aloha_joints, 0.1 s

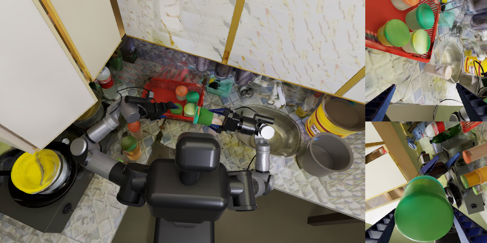R joints -21 -34 -17 -113 -122 75 -29, 343 -91 317, 21 97 8, -37 15 -92, 83. L joints -47 76 -17 -120 98 61 20, 410 104 233, 41 -63 -65, 14 -66 73, 102. Camera -193 20 1269, 47 1 -88, 5 -100 1
[-0.816, 1.328, -0.295, -2.100, 1.702, 1.071, 0.345, 0.99, -0.375, -0.589, -0.304, -1.974, -2.137, 1.305, -0.502, 0.80]

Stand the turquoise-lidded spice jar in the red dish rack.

[-0.736, 1.144, -0.171, -2.140, 1.876, 0.938, 0.182, 1.00, -0.375, -0.589, -0.304, -1.974, -2.137, 1.305, -0.502, 0.41]
